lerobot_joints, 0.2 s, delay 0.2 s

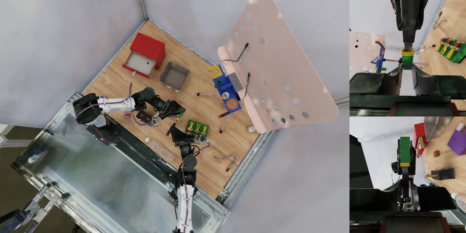R joints 31 47 26 16 -18 96, 228 -70 256, 66 75 -9, -15 2 -99, 19. L joints -34 96 51 44 55 81, 321 -50 242, 2 -100 0, -17 0 -99, 25. Camera 170 -107 1087, 13 8 -99, 60 -80 1
{"right_j1.pos": 31.1, "right_j2.pos": 47.2, "right_j3.pos": 25.9, "right_j4.pos": 16.3, "right_j5.pos": -18.0, "right_j6.pos": 95.5, "right_grip.pos": 21, "left_j1.pos": -33.7, "left_j2.pos": 95.6, "left_j3.pos": 51.5, "left_j4.pos": 44.0, "left_j5.pos": 55.4, "left_j6.pos": 80.8, "left_grip.pos": 27}

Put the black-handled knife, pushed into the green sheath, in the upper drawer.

{"right_j1.pos": 30.0, "right_j2.pos": 50.2, "right_j3.pos": 27.7, "right_j4.pos": 16.6, "right_j5.pos": -18.4, "right_j6.pos": 95.0, "right_grip.pos": 0, "left_j1.pos": -33.7, "left_j2.pos": 95.8, "left_j3.pos": 51.5, "left_j4.pos": 44.5, "left_j5.pos": 56.3, "left_j6.pos": 80.7, "left_grip.pos": 0}
